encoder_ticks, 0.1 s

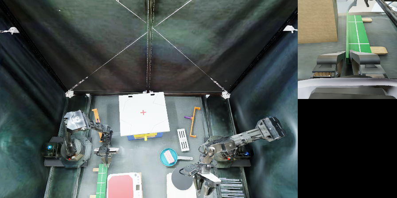R joints 16 -31 38 66 60 -25, -248 -241 306, -88 19 -42, -47 -40 79, 34. L joints 26 21 55 121 -72 -15, -89 255 24, -90 -1 -43, -1 100 0, 5. Camera -223 18 1238, 45 -2 -90, 0 -100 2
2229,1693,2481,2798,2729,1769,34,2345,2282,2669,3427,1226,1883,5

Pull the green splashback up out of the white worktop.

2229,1693,2481,2798,2729,1769,34,2346,2309,2670,3416,1233,1912,0
